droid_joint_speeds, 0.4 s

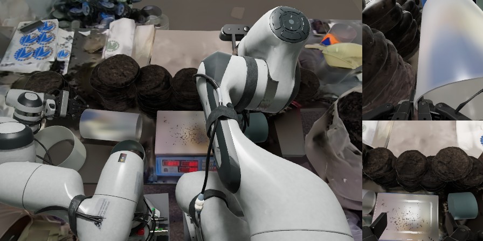R joints -6 -62 -6 -159 0 123 -9, 348 -198 564, 47 1 -89, -2 -100 -2, 89. L joints 78 84 -51 -74 12 109 150, 549 412 108, 16 -80 -58, -90 13 -41, 8. Camera -109 -3 1092, 50 -5 -87, -6 -100 3

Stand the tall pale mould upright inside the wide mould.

[0.00, 0.00, 0.00, 0.00, 0.00, 0.00, 0.00, 0.01, 0.22, -0.52, -0.11, -0.69, 0.17, 0.46, -0.18, 1.00]
